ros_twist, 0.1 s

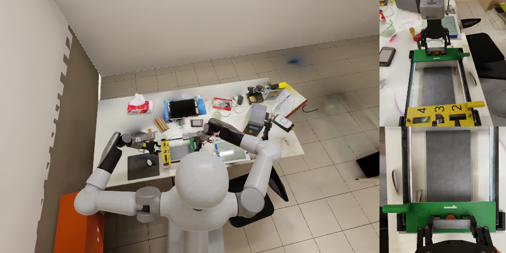R 412 3 103, -6 37 -93, 99 16 0, 60. L 362 249 173, 8 -69 -72, -99 -12 0, 30. Camera -80 33 1331, 46 1 -89, 0 -100 -1

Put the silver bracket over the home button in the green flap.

right_twist: {linear: {x: -0.004, y: -0.001, z: -0.017}, angular: {x: 0.00, y: 0.00, z: 0.00}}
right_gripper: {position: 0.053}
left_twist: {linear: {x: 0.000, y: 0.000, z: 0.000}, angular: {x: 0.00, y: 0.00, z: 0.00}}
left_gripper: {position: 0.030}
